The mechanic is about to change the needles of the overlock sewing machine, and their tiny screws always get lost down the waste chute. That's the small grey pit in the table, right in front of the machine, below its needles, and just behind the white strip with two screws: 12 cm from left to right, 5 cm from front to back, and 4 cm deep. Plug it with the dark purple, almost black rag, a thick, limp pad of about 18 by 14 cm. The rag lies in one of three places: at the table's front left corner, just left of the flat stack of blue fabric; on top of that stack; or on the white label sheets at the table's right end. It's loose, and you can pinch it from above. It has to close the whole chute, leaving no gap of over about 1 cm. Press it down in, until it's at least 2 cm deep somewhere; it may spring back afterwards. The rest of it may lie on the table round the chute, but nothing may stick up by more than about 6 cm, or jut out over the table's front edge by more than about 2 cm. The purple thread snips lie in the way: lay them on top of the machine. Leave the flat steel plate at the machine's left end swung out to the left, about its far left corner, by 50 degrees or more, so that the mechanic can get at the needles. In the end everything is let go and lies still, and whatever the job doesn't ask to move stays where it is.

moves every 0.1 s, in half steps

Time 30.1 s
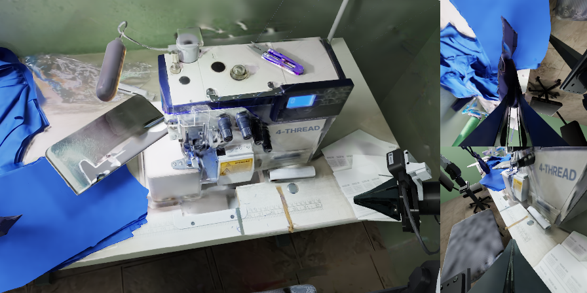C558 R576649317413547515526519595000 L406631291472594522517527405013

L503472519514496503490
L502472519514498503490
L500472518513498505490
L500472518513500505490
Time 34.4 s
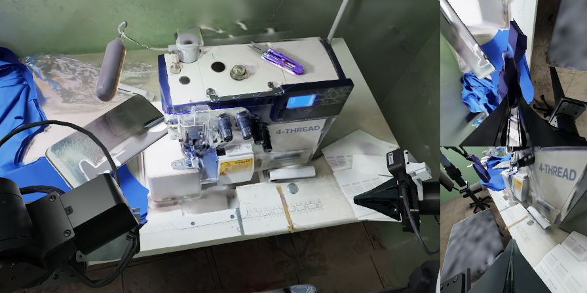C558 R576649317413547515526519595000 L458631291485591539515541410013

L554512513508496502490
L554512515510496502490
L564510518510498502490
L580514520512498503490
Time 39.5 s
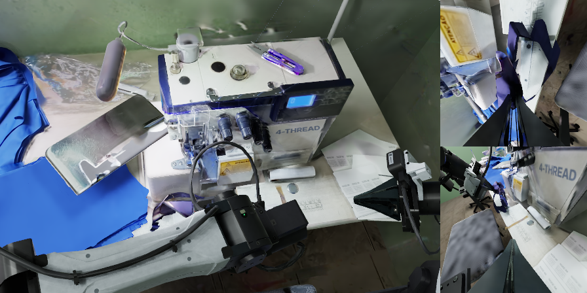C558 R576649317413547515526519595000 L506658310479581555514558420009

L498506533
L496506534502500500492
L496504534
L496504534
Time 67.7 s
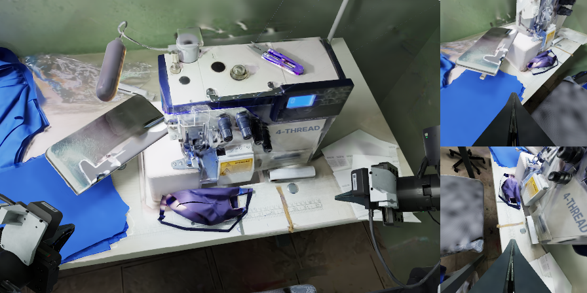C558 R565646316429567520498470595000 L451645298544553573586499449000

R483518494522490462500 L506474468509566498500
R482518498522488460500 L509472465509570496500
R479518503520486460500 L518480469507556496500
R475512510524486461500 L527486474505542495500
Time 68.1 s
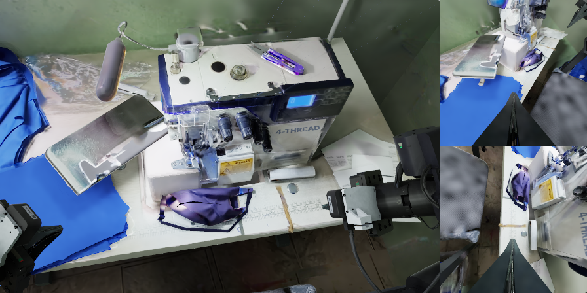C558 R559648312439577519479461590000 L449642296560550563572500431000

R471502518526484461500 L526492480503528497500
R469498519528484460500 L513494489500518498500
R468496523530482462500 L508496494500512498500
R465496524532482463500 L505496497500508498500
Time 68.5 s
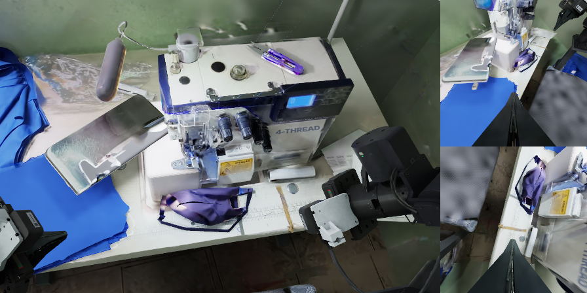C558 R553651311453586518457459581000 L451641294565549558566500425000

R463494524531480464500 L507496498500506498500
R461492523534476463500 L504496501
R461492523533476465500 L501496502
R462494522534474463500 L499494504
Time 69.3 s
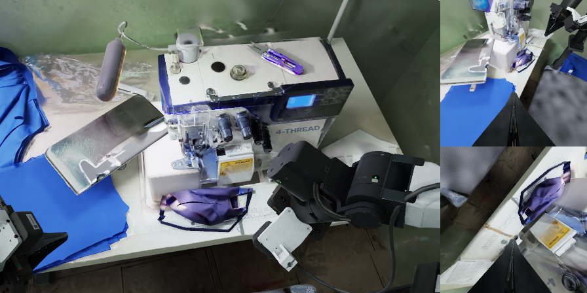C558 R539653312478593529421466551000 L451641293567548556564500423000

R450502521526468463500 L501496502
R441504521522466462500 L500496502
R435510521518464461500
R433512521515464463500
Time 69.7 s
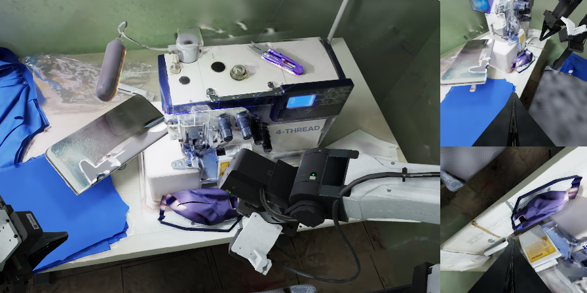C558 R529655314491594532408480534000 L451641293567548557564500423000

R433516521513462462500
R432516518513462462500
R453508515513472472500
R457508514512472476500
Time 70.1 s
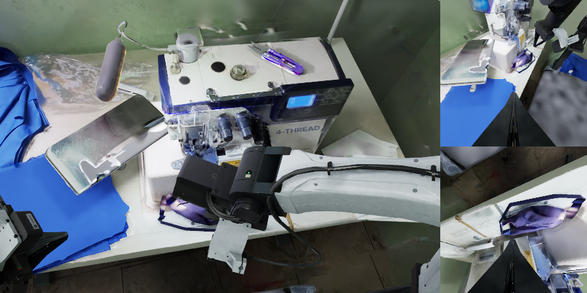C558 R520658315502594533402496518000 L451641293567548557564500423000

R459506515510474476500
R453510513510474476500
R471510509509480482500
R475506508510482484500
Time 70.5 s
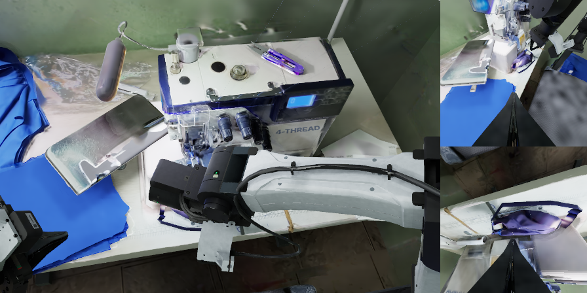C558 R514660316508593535400505508000 L451640293567547557564500423000

R477504509510484484500
R473506510508484483500
R478508507508484483500
R479506509508486485500
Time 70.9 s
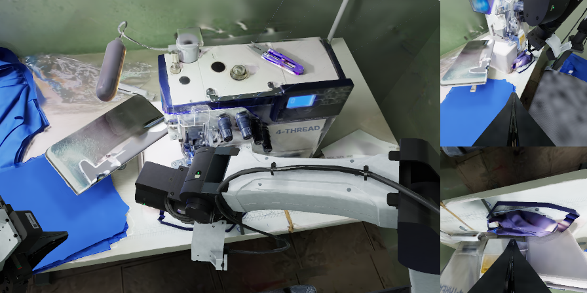C558 R511661317512592536401512503000 L451640293567547557564500423000

R480506507507486487500
R480508507507486487500
R484506504507488487500
R489504503509490490500
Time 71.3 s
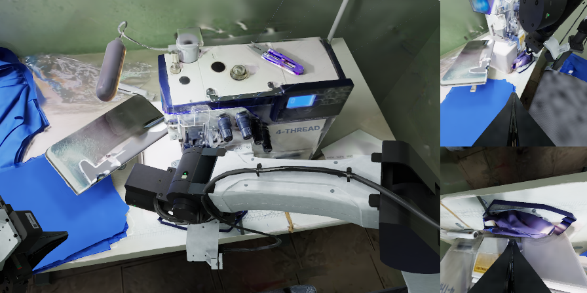C558 R509662317514592537401516499000 L451640293567547557564500423000

R493502504508492494500
R495502505508494494500
R497502505507494496500
R495502505507496496500
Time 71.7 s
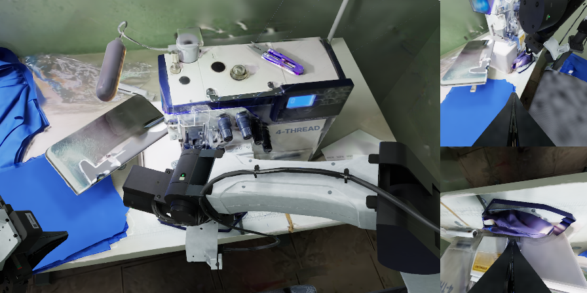C558 R508662318514591539401517497000 L451640293567547557564500423000

R497502503505496495500
R497502503
hold
hold
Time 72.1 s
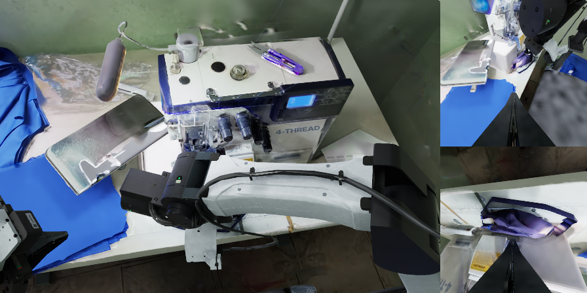C558 R508662318515590541402518496000 L451640293567547557564500423000

hold
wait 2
R503516505
R505530512
R513544515
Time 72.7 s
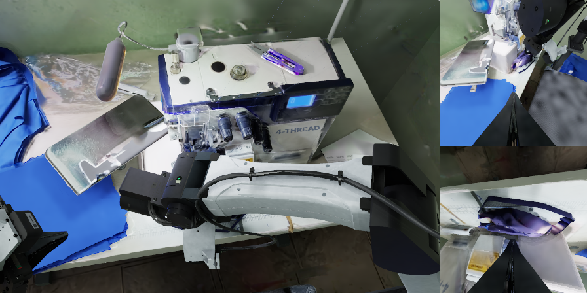C558 R506663319513590541402517495000 L451640293567547557564500423000

R520554519
R526558521498502493500
R527556525497504495500
R527548523497504495500
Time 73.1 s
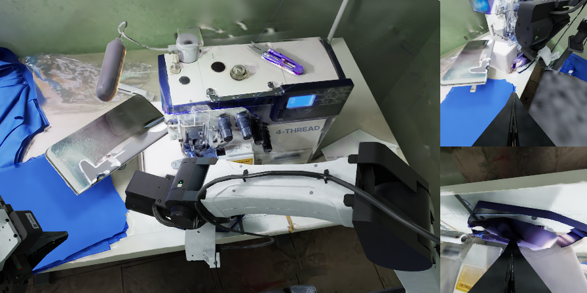C558 R507670321513590541402517495000 L451640293567547557564500423000

R526542521497504495500
R524542518497502495500
R526546519498504493500
R528548519496504493500
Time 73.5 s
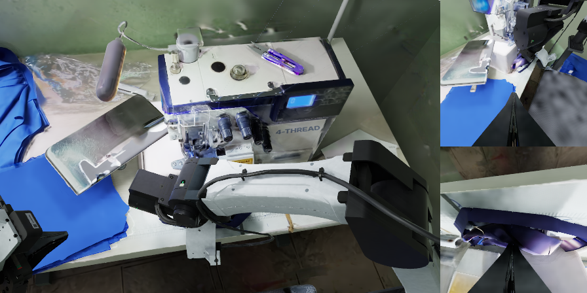C558 R507673322512590542401516494000 L451640293567547557564500423000

R532554522496504493500
R534556523496506493500
R536560523496506493500
R535562525496508493500
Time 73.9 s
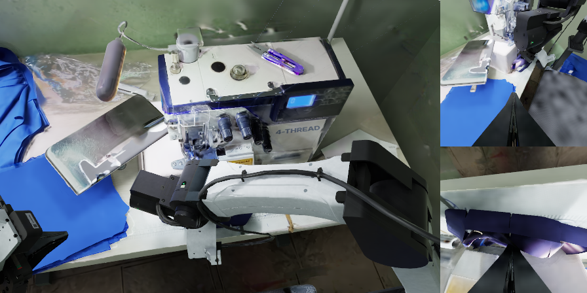C558 R507674323511590543402516493000 L451640293567547557564500423000

R537566526494508492500
R538570528494508492500
R538576530494508492500
R538576528492510492500
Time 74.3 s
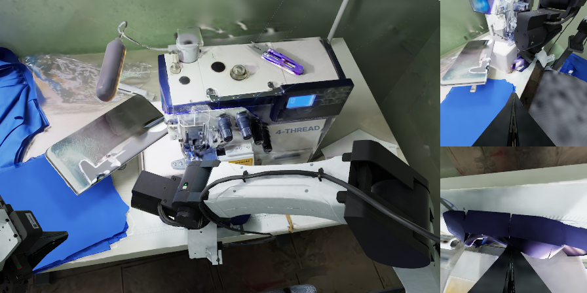C558 R507674323511589543402516492000 L451640293567547557564500423000

R538574528492510490500
R538574528492510492500
R538574528492510492500
R538574528492510492500
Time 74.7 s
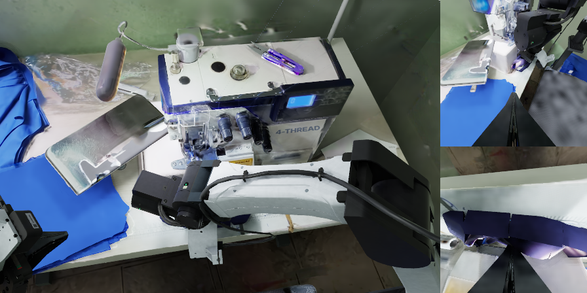C558 R507674323510589543402516491000 L451640293567547557564500423000

R538574528492512492500
R539574526492512492500
R538574528492512492500
R538574528492512492500
R539574526492512492500
R539574526492512492500
R539574526492512492500
R539574526492512492500
R539574526492512492500
R537574526492512492500
R539574526492512492500
R537574527492512492500
R535554519492512492500
R531536510492512492500
R524518502492512492500
R520500495494512492500
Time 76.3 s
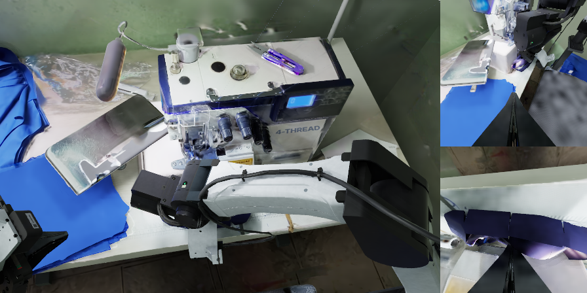C558 R508674323512590543402517492000 L451640293567547557564500423000

R515482489495510497500
R510466486496510499500
R512452486497508503500
R509440488498506508500
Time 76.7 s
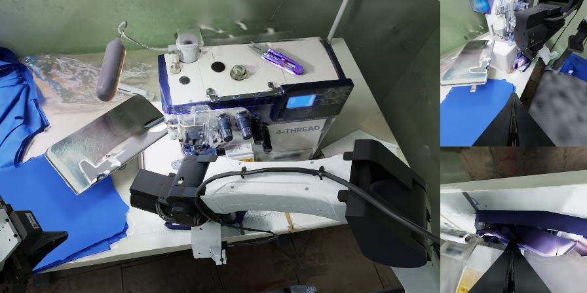C558 R511671322520589541403524494000 L451640293567547557564500423000

R502448490500504510500
R495452495501504515500
R491462496501504515500
R493468496499504512500
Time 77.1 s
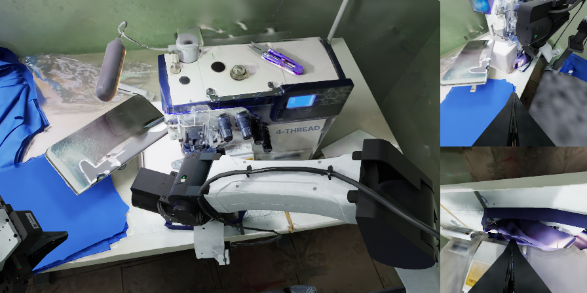C558 R512668321519589541403524494000 L451640293567547557564500423000

R493470496499504512500
R493470496499504512500
R494474499500504510500
R496484499501502506500
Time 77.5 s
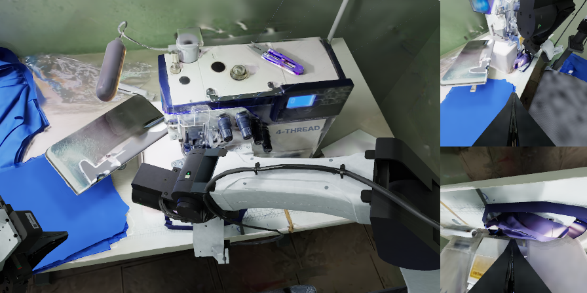C558 R511665321516590541402519496000 L451640293567547557564500423000

R499496498
R500500498
hold
R506516510502500500500
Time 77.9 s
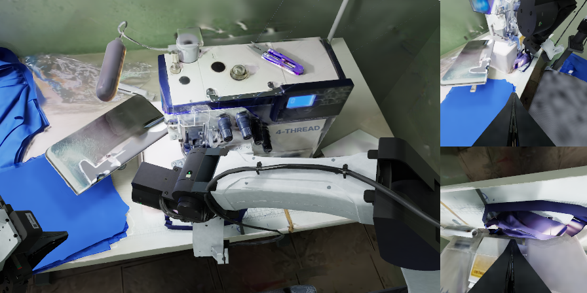C558 R511664321515590540402518496000 L451640293567547557564500423000

R509532521503500503500
R517546525
R527552523
R529548524502498492500
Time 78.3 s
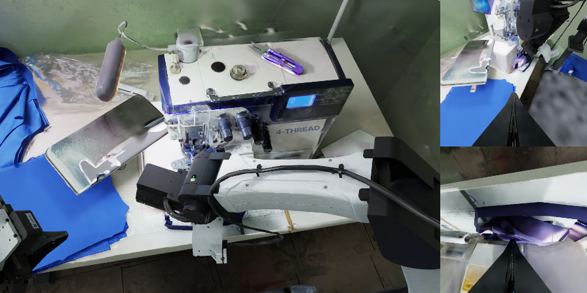C558 R510669323511590542401514497000 L451640293567547557564500423000

R530548520502498492500
R529548515500498490500
R531546516500498490500
R531550516500500490500
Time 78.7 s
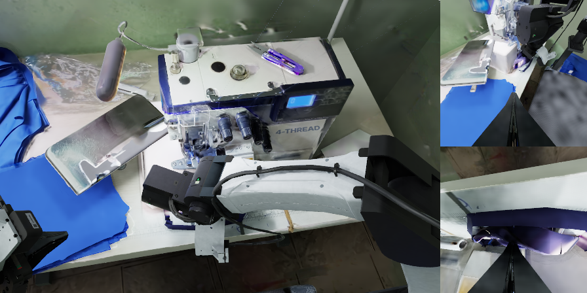C558 R511673324510590542401513496000 L451640293567547557564500423000

R535554515501500488500
R537556515499500487500
R538560511497500487500
R541562510495500486500
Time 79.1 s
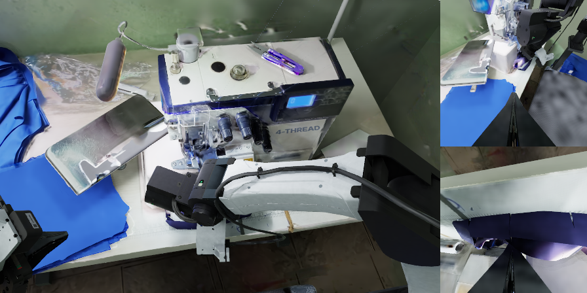C558 R511674325508589544401511496000 L451640293567547557564500423000

R541564510495500486500
R543568510494502484500
R543570510494502484500
R543572509494502484500
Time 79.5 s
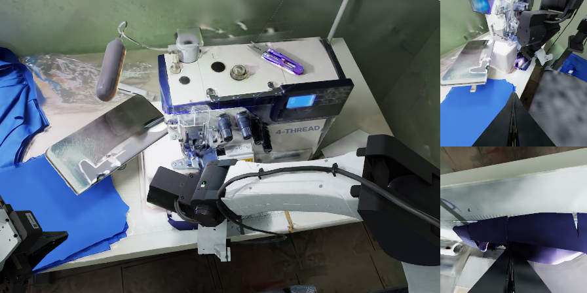C558 R511675326508589545401511495000 L451640293567547557564500423000

R543570509494502484500
R544568507492502484500
R544568507492504484500
R544568507492504484500
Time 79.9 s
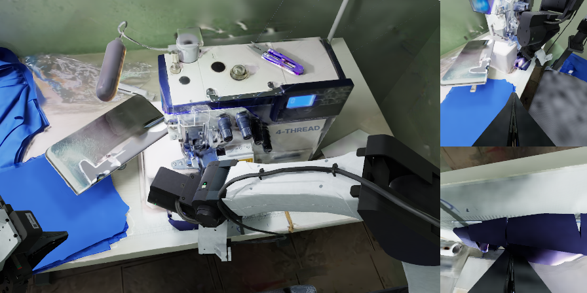C558 R511676326507589546401511495000 L451640293567548557564500423000

R544568507492504484500
R544568507492504484500
R542566506492504484500
R544568507492504484500
R542568506492504484500
R546574505492504484500
R550582506492504484500
R552586507492504484500
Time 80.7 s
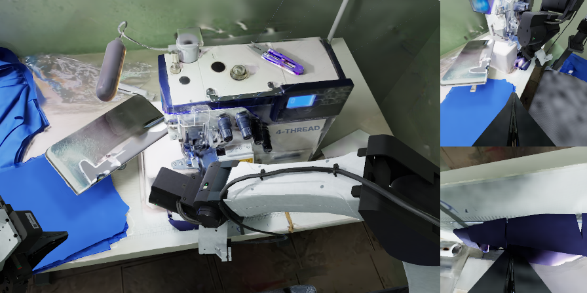C558 R511676326506588547401510495000 L451640293567548557564500423000

R554590507490504481500
R554592505490504481500
R557596504489504479500
R559600502489504479500
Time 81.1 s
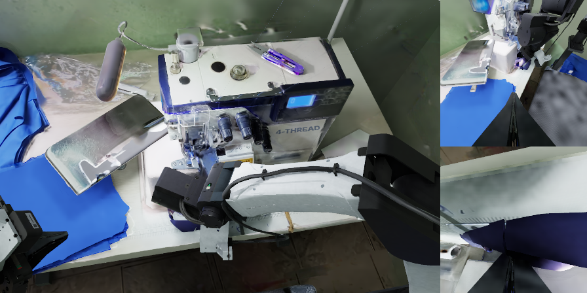C558 R512677328506588548400509496000 L451640293567548557564500423000

R558600500487502478500
R555596493487500478500
R552592488485500478500
R550590488485500478500
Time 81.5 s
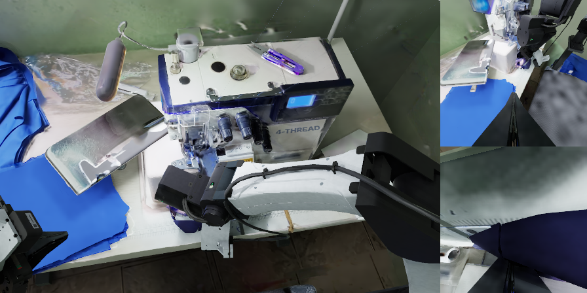C558 R513678329505587549400508497000 L451640293567548557564500423000

R551590486485500478500
R551590486485500478500
R551590486483500477500
R551590486483500477500
R551590486485500478500
R553592478485500478500
R555596470483500477500
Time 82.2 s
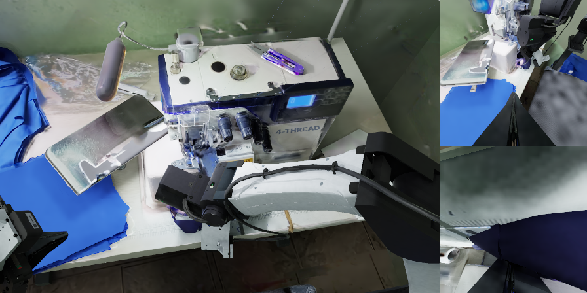C558 R513678329505587549400508497000 L451640293567548557564500423000

R556596464483500477500
R559598459483500475500
R562598458483502475500
R563600454481500475500
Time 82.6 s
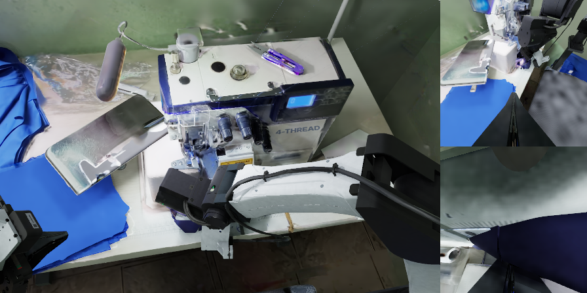C558 R513678329505586551400507498000 L451640293567548557564500423000

R564604448480500474500
R564604441478500474500
R561604443475498475500
R561604443473498475500
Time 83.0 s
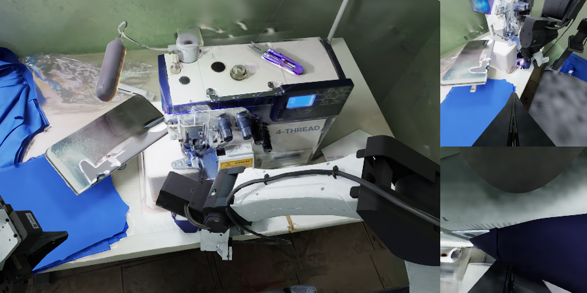C558 R513678329504584554400506500000 L451640293567548557564500423000

R559604444471496474500
R557604444471496474500
R559604444471496474500
R559604442472496472500
R557604444471496474500
R559604444471496474500
R559606442470496472500
R559604442472496472500
R561606443470496472500
R561606443470496472500
R561606443470496472500
R561606443470496472500
R561606443470496472500
R561606443470496472500
R552588447470496472500
R547570450470496472500
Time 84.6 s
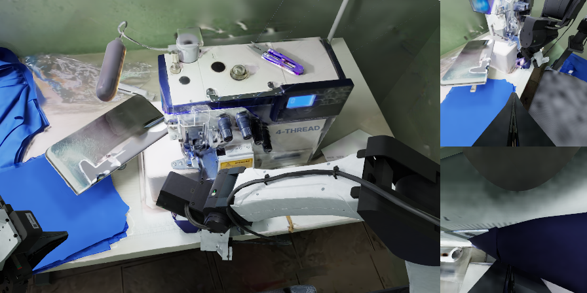C558 R514677329506584554400506500000 L451640293567548557564500423000

R538552454471496474500
R525538459473494477500
R516530461476494482500
R507522465481496487500
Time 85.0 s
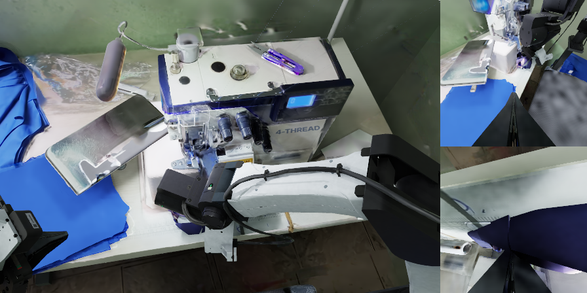C558 R516675327511587548401513499000 L451640293567548557564500423000

R498516465484496490500
R494508466487496493500
R492500467489498495500
R494494468491498496500
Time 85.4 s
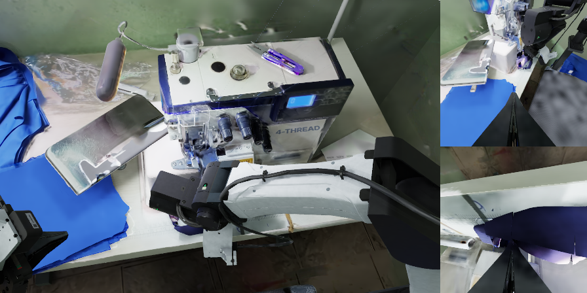C558 R515672323513588545401516497000 L451640293567548557564500423000

R492486467493498496500
R489476469
R486460474496500499500
R484446480496502501500
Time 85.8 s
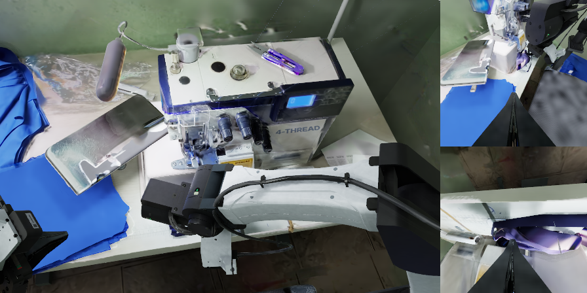C558 R514667318516589542402520495000 L451640293567548557564500423000

R480438483
R479436485497504503500
R482458489
R486482497
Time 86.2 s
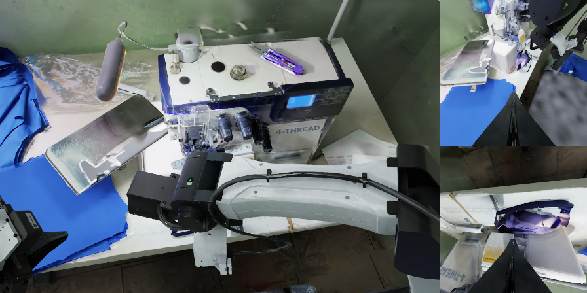C558 R511658315516590540402519496000 L451640293567548557564500423000

hold
R500504500
R500504500
R500504500
R500504500
R500504500
R500504500
R500504500
R502506500
R502506500
R502506500
R502506500
R502506500
R502506500
R502504500
R502504500
R502504500
R502504500
R502504500
R502504500
R502504500
R502504500
R502504500
R474516489502498509500
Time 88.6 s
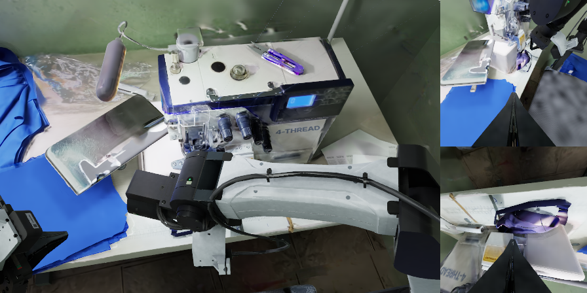C558 R511657315515590540402518497000 L451640293567548557564500423000

R449528481503498519500
R456526479502498515500
R459532475502498515500
R446538476503500523500
